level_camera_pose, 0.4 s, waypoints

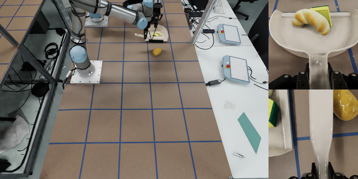R 97 878 1024, 0 100 -1, -6 -1 -100, 22. L 222 934 1293, -2 77 -63, -100 -1 3, 30. Camera 1007, 0 88 48, 100 1 0
R524720506500600499494499400022 L556734573498577437400499503030

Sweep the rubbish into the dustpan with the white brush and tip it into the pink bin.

R525719497501600499497499400000 L555733568500578437400499499000
